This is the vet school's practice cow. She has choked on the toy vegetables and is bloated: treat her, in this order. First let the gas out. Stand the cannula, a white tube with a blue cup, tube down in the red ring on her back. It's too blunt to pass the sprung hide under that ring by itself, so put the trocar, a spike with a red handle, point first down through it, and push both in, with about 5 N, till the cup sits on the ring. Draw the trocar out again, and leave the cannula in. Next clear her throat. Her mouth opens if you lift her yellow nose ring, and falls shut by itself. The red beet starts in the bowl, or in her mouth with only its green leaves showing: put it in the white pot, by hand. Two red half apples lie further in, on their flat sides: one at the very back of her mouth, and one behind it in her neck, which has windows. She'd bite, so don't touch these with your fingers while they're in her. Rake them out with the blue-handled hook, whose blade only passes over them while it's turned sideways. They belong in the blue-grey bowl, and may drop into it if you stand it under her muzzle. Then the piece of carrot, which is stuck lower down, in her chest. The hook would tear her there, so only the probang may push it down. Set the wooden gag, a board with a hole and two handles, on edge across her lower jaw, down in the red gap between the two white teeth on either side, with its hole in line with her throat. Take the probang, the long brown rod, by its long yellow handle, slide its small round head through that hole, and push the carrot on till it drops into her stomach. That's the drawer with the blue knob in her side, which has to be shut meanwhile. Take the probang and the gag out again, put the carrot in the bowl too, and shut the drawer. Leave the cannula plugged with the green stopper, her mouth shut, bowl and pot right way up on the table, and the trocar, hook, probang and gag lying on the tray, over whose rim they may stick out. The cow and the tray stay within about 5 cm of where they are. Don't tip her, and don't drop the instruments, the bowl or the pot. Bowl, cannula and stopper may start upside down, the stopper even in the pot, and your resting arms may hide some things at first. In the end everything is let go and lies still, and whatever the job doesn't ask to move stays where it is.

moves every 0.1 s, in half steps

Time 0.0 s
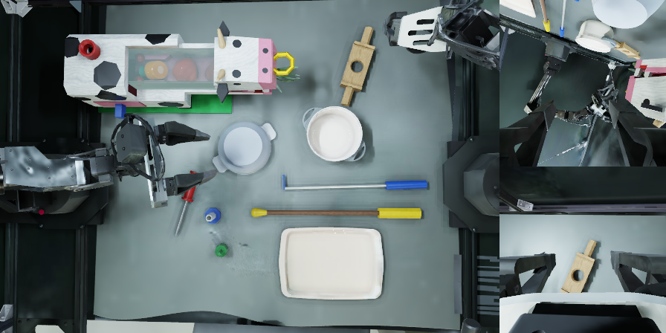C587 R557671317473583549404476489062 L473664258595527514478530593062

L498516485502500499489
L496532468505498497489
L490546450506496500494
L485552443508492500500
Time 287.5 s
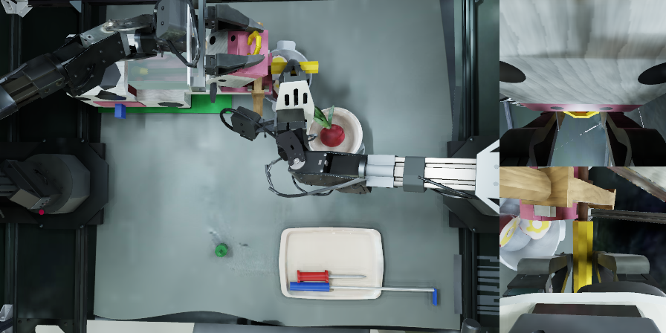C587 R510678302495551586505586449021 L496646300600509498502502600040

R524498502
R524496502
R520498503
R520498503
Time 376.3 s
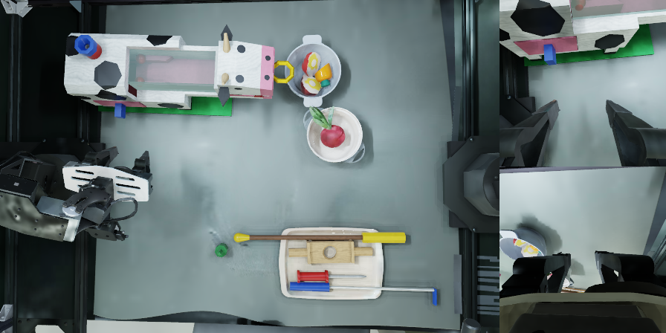C587 R567679336480584449402483511027 L430681261506588548599501485055

L545492443499510498500
L548494438497510497500
L558496426497514497500
L546494441497510497500
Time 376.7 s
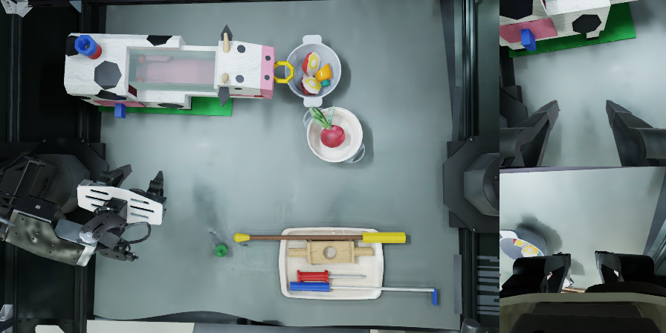C587 R567679336480584449402483511027 L437681251508588547598502479055

L546496439497510495500
L549496434497512495500
L557496421497514495500
L544496439497510495500
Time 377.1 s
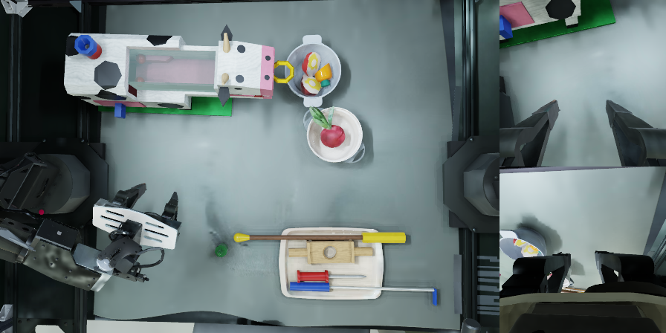C587 R567679336480584449402483511027 L444682242511588546596502473055

L544496439497510495500
L547496434497512495500
L554496423498514493500
L542496438498510493500
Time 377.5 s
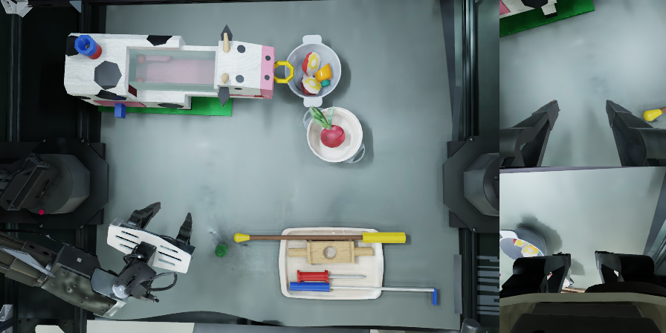C587 R567679336480584449402483511027 L451683232515588546594501467055

L542498438498510493500
L548498432498512493500
L553500420498514493500
L540496438497510495500
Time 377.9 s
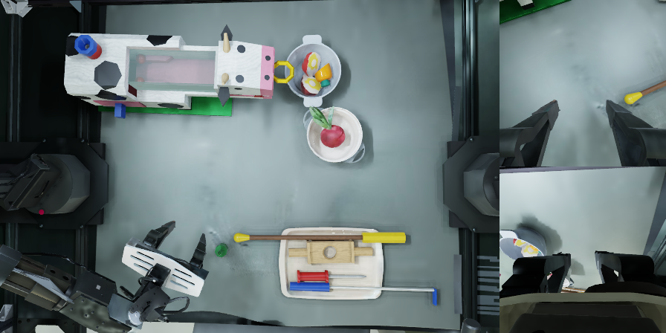C587 R567679336480584449402483511027 L457685222518587545592501461055

L542500440498510493500
L547504435498512493500
L552508424498514493500
L537500443496510493500
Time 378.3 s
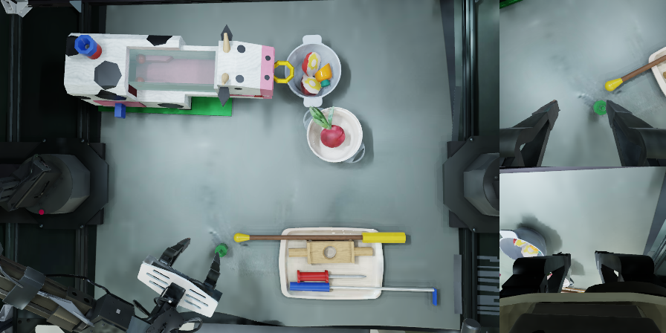C587 R567679336480584449402483511027 L464688213522587545590500455055

L534506455496508493500
L534514461496508493500
L534516461496508493500
L527506467495506495500
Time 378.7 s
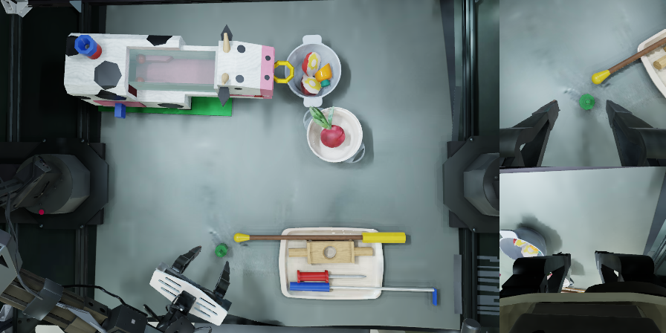C587 R567679336480584449402483511027 L468693209524587544588500452055

L519506480495504495500
L513506489497502495500
L512506495
L509504498
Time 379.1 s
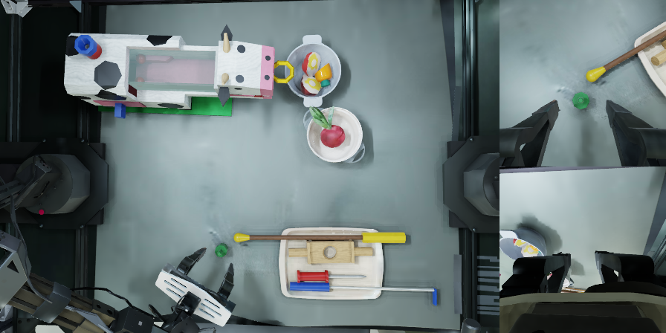C587 R567679336480584449402483511027 L470696207525587543587499451055

L508506502
L505506503
L505504505
L500500500
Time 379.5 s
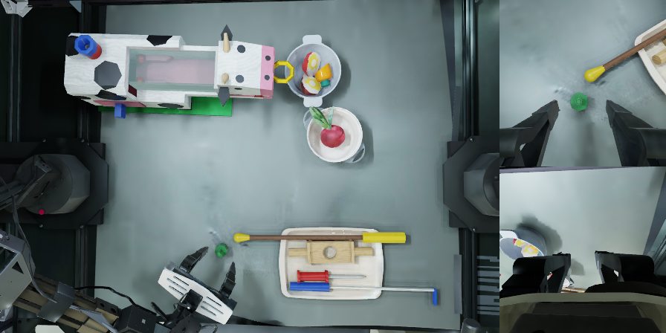C587 R567679336480584449402483511027 L470698208526587543587499450055

L497498497498500500500
L497494495
L497494495
L499490496
L499492496
L499492498
L499492496
L499490496
L499490496
L499490496
L499492496
L499492496
L499490496
L499492496
L499492498
L499490496
L501490494
L499490496
L499490496
L499492496
L499490496
L499490496
L501490496
L501490496
L501492496
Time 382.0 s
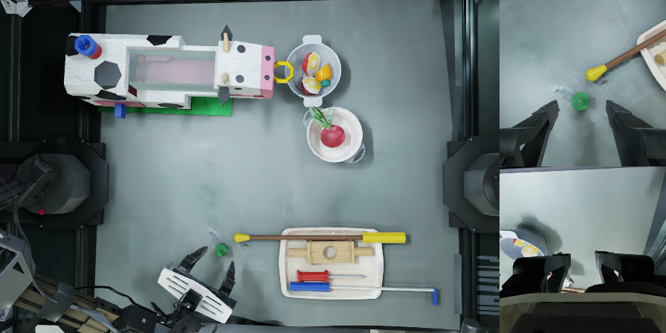C587 R567679336480584449402483511027 L470698208525587543587499451055

L501494496
L502494499
L500496498
L499514504502500500500
L496532507
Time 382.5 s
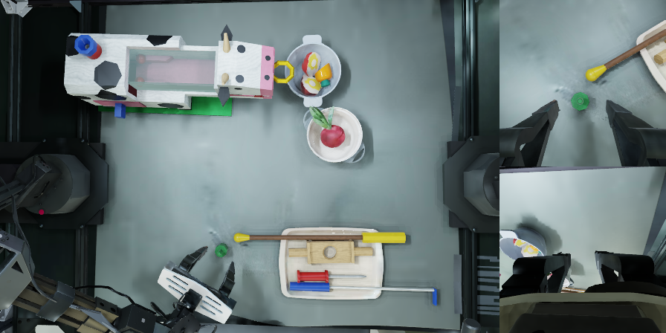C587 R567679336480584449402483511027 L470699208526587542587499451055

L497538512503500503500
L497540512
L499536512
L499534512
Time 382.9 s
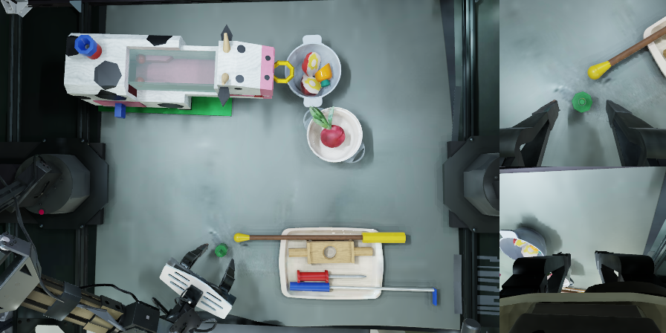C587 R567679336480584449402483511027 L469704208525587543586500450055

L499528512
L501526513
L502526515
L504526516
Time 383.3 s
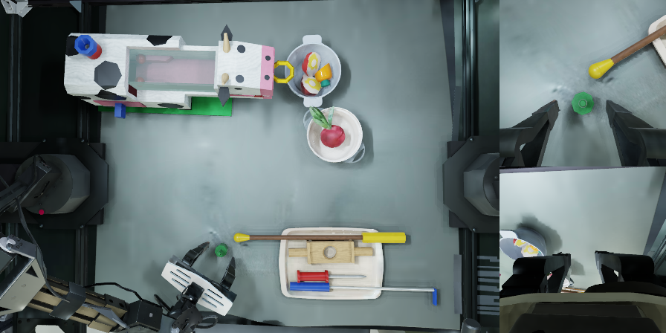C587 R567679336480584449402483511027 L470707209526587543586500449055

L503522513
L502514509501498502460
L502508507500498502460
L502506507500498500460
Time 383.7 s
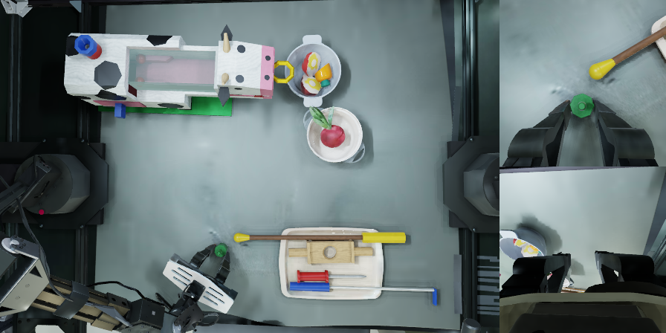C587 R567679336480584449402483511027 L470708209525587543586500450025

L502506509500498500476
L502506507502498500476
L502506509502498500476
L502506507
L502506507
L500506508
L502506507
L502506507
L502506507
L502506507
L500506508
L502506507
L500506506
L499506506
L499506506
L501504504
L501504504
L499506506
L499506506
L499506506
L500506506
L500506506
L499506506
L501504504
L501476502498498500490
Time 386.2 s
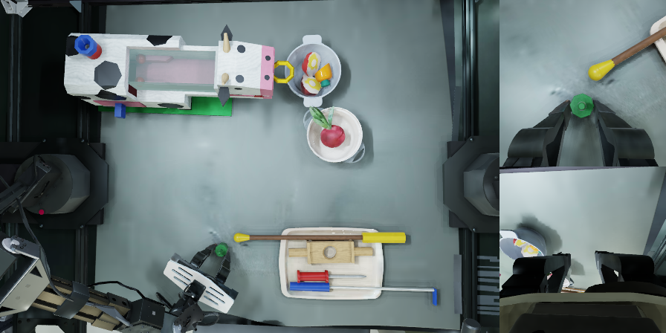C587 R567679336480584449402483511027 L470708209525587543586500450025

L504446501
L506424501492496498490
L509410498486496497490
L506424501476492498490
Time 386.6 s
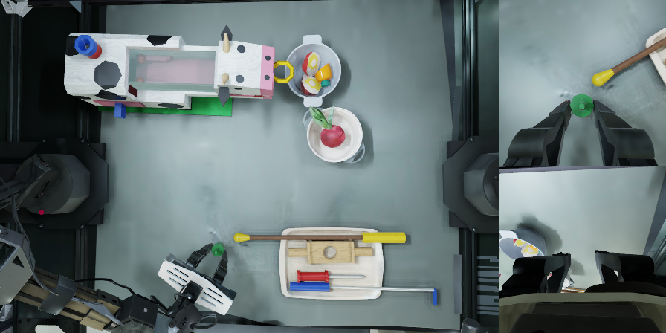C587 R567679336480584449402483511027 L469699211523588541588500452025

L504440507467486500490
L505456512461482501490
L503466513456482501490
L499474514456482501490
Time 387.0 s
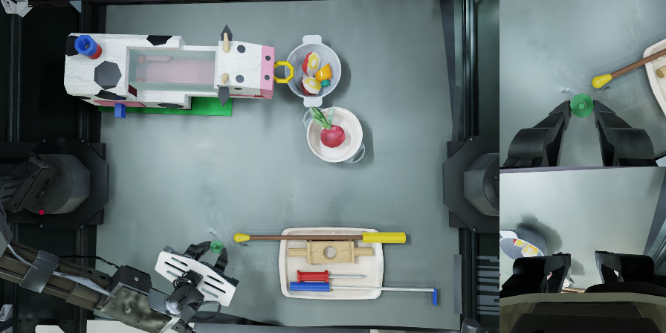C587 R567679336480584449402483511027 L469693214518596523592492462025

L497480514456480501490
L497484512457480500490
L497486512457480500490
L495490513457480500490
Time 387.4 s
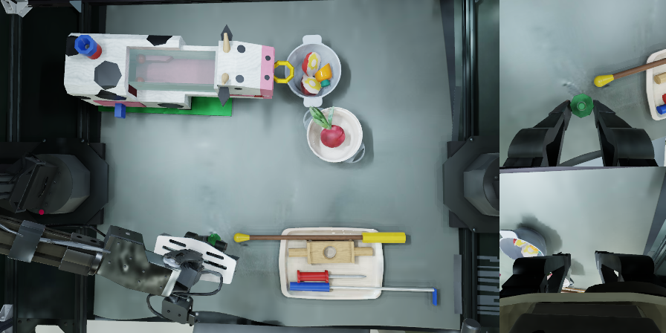C587 R567679336480584449402483511027 L468691217514599500596486476025

L495490513457478500490
L497490512457478500490
L497492514457476500490
L497492512457476500490
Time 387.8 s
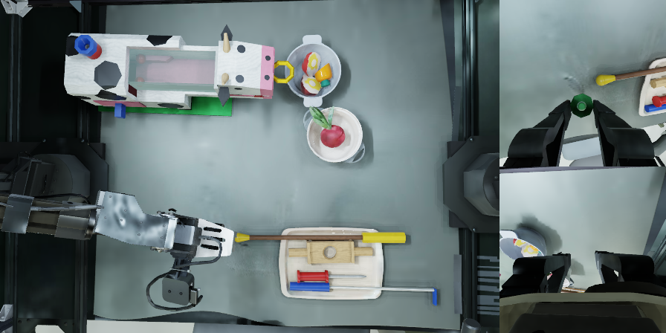C587 R567679336480584449402483511027 L467691219515596478598483492025

L495492513457476500490
L495494511457476500490
L495494513459474500490
L495496513459474498490
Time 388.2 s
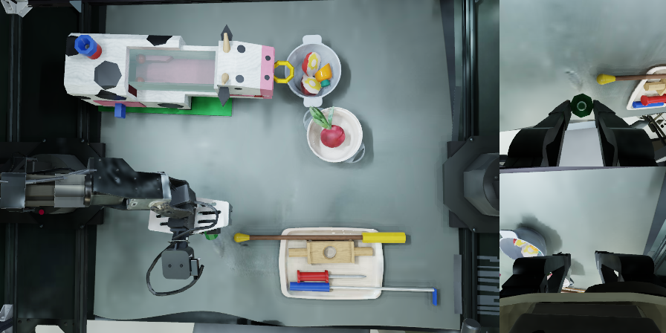C587 R567679336480584449402483511027 L466691222519589458598484510025

L495496511457474498490
L495500513457474500490
L495502513457474500490
L493506513459474500490
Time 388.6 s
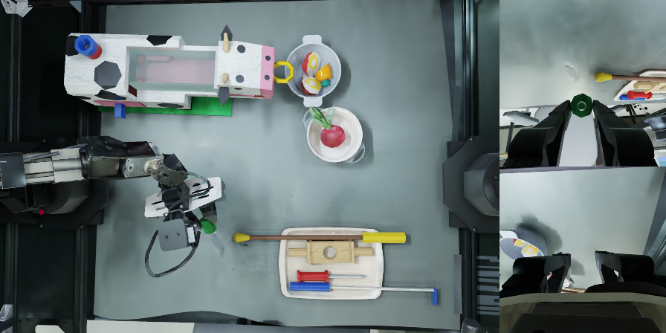C587 R567679336480584449402483511027 L465691225527576441595487527025

L491510512459474500490
L489514512457474500490
L489518512457474500490
L489526512461476501490
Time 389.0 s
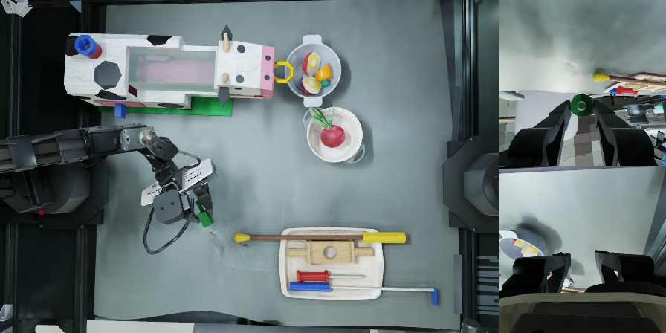C587 R567679336480584449402483511027 L463694228538561430590494543025

L489532510465478500490
L491546504473484501490
L493550502481488501490
L494544499489492501490
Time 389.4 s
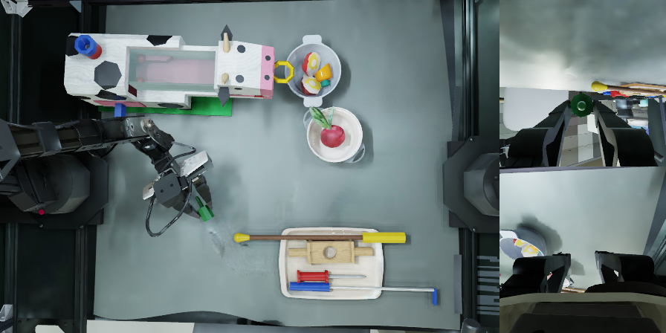C587 R567679336480584449402483511027 L462701230544551426586499551025

L495538497493494502490
L497534497
L497530497
L499524498
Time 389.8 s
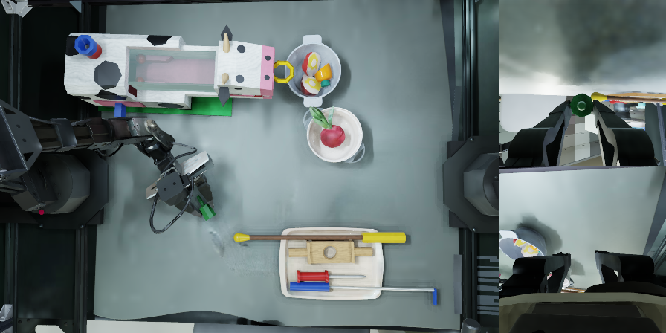C587 R567679336480584449402483511027 L462706230545550426585500552025

L497516497
L497516497
L499516498
L499518498
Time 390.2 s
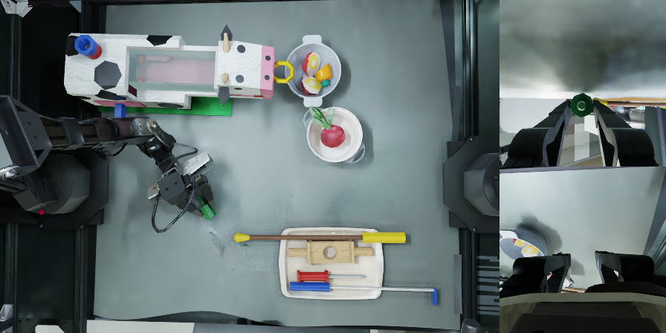C587 R567679336480584449402483511027 L462709230545550426585501552025

L499512498
L500506498498500500524
L500506498500500500524
L499506498500500500520
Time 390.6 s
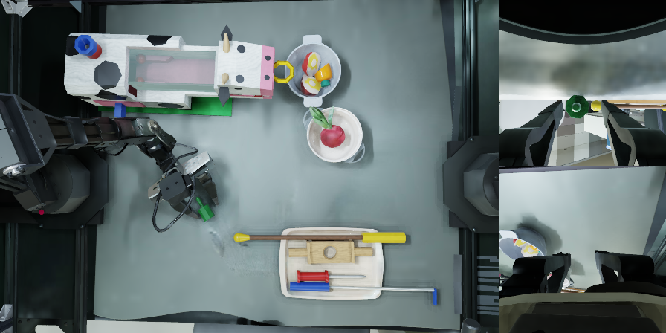C587 R567679336480584449402483511027 L462710230545550426585501553046

hold
hold
hold
hold
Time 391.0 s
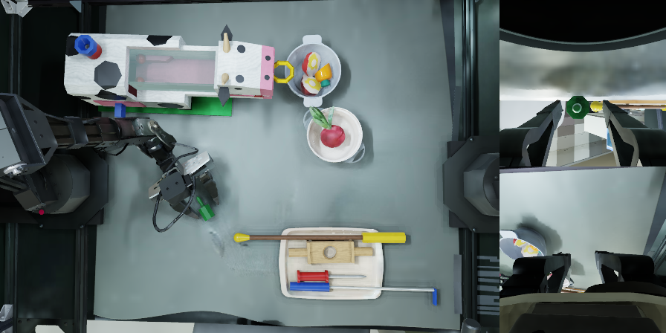C587 R567679336480584449402483511027 L462710230545550426585501553047

L499498496500502500500
L498494493500504498500
L498496493
L499496496
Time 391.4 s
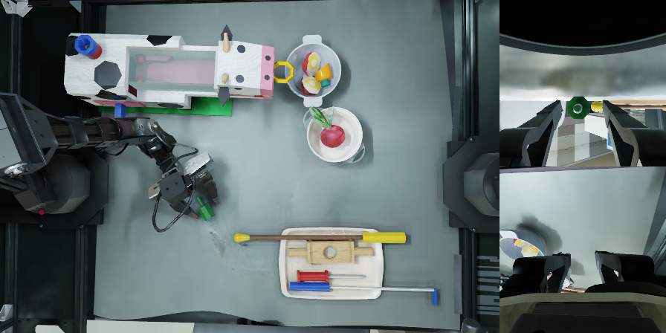C587 R567679336480584449402483511027 L462710229545550426585501552047

L499496496
L499496496
L499496496
L499496496
L499496496
L499496496
L500496498
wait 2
L491480510
L484462523
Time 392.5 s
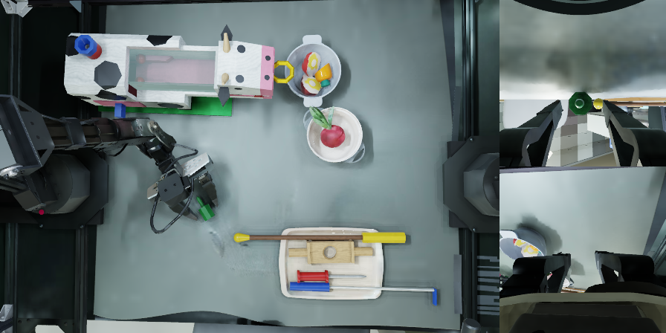C587 R567679336480584449402483511027 L461708229544550425586499550047

L483444535504498501507
L485440542505498503507
L494444525514500510500
L501454513523502514500
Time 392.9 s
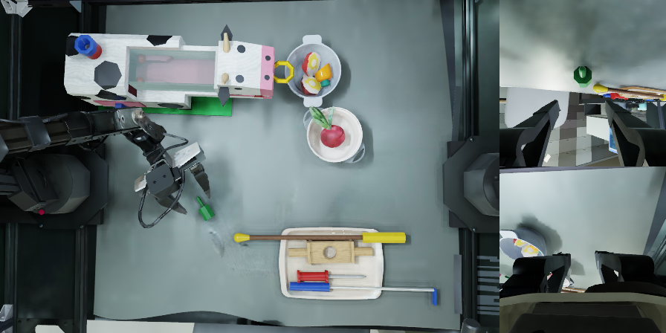C587 R567679336480584449402483511027 L458698234542555428586502551054

L515460506531504516500
L520468501534508519500
L527474500538506520500
L529478501539506518500
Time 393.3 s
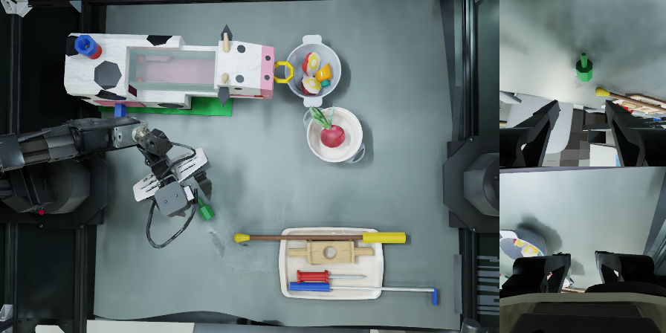C587 R567679336480584449402483511027 L459694233529574439587506548054

L530480497539506516500
L532480498539506516500
L532484496539504516500
L529488493539504518500
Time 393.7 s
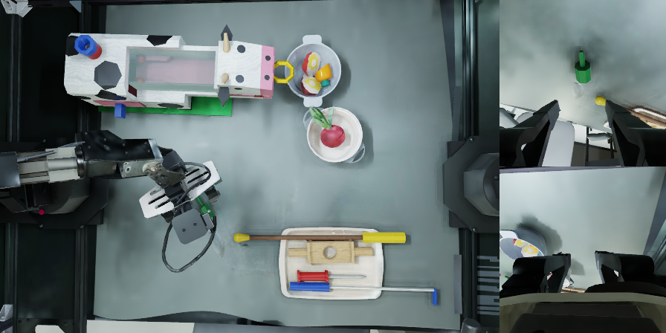C587 R567679336480584449402483511027 L461692232516589457588507547054

L529490491539504518500
L528492488539504516500
L526492486539504516500
L526492486540502514500
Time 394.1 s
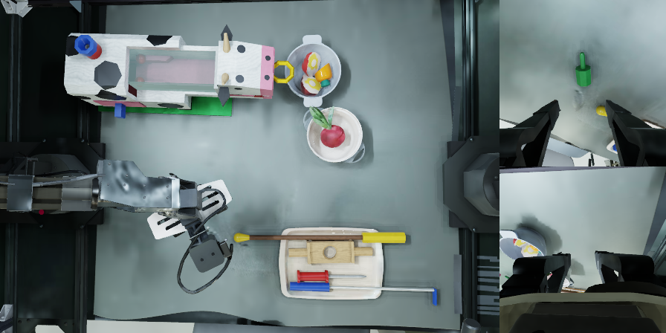C587 R567679336480584449402483511027 L462691229502598479588508547054

L526492486540502514500
L524492485540502514500
L522494485540500514500
L522494485540500512500
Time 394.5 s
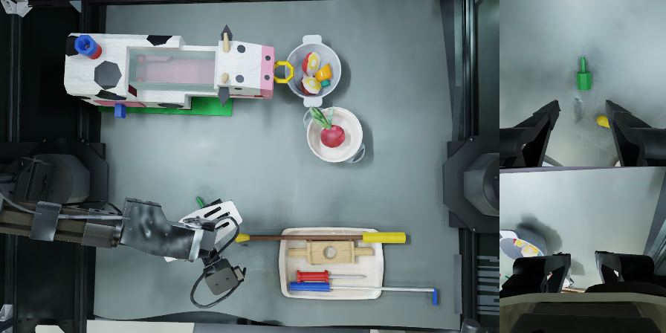C587 R567679336480584449402483511027 L463690227490599503587507548054

L520496484538500512500
L518498484539500510500
L516504485539500510500
L514508487539500510500
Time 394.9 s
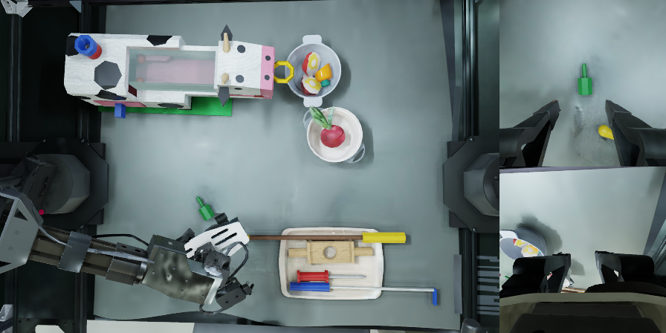C587 R567679336480584449402483511027 L463691225481594527587504549054

L513516491535500507500
L511524497530498505500
L513518497516498500500
L514516501507498498500
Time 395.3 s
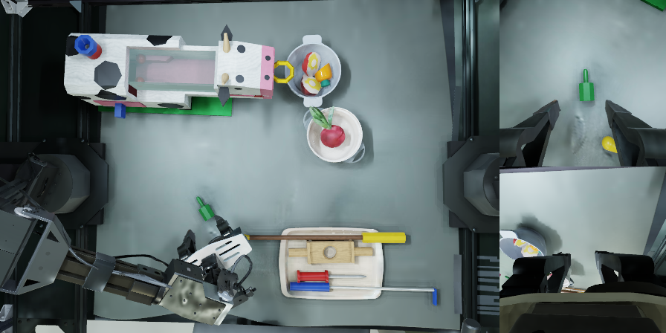C587 R567679336480584449402483511027 L462695224475588541587501549054

L512514503
L511516507503498497500
L506518508
L502520509
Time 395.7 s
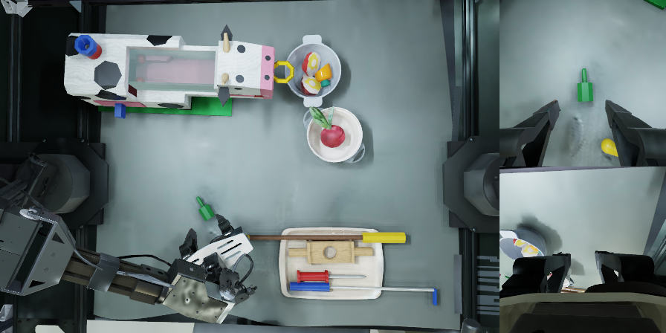C587 R567679336480584449402483511027 L462697224476587542587500549054

L502520509
L504518509502498499500
L504514507
L505510505
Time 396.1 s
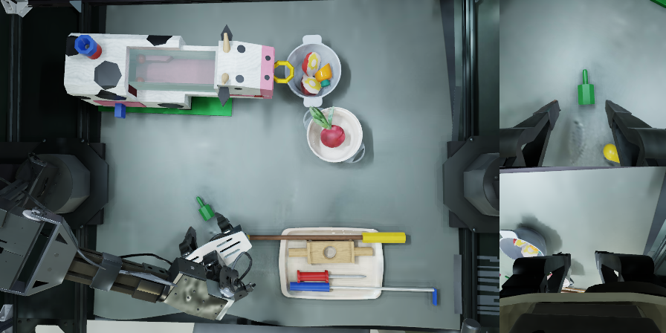C587 R567679336480584449402483511027 L462699225475587543587501549054

L507506506
L507504504
L507504504
L507504504
L507502504
L507504504
L505502503
